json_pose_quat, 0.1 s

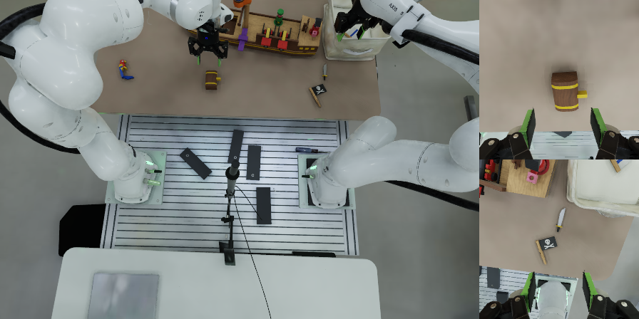R 387 -380 253, 0 0 -100, 18 -98 0, 62. L 374 98 100, -17 5 -98, -7 -100 -4, 72. Camera -240 -26 1003, 25 0 -97, 3 -100 1
{"right": {"position": [0.387, -0.380, 0.253], "rotation": [0.001, 0.996, 0.089, -0.001], "gripper": 0.062}, "left": {"position": [0.374, 0.098, 0.100], "rotation": [0.024, -0.996, 0.031, 0.085], "gripper": 0.072}}

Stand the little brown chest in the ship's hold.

{"left": {"position": [0.373, 0.096, 0.085], "rotation": [0.008, -0.996, -0.005, 0.089]}}
